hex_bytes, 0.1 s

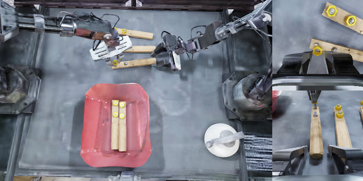R 76 809 395, -85 53 -9, -9 1 100, 40. L -82 776 366, 2 100 1, 92 -2 39, 18. Camera 831, 0 95 30, 100 0 0

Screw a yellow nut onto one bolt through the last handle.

8008008008008008005F68017F58268197FA7EBFFF
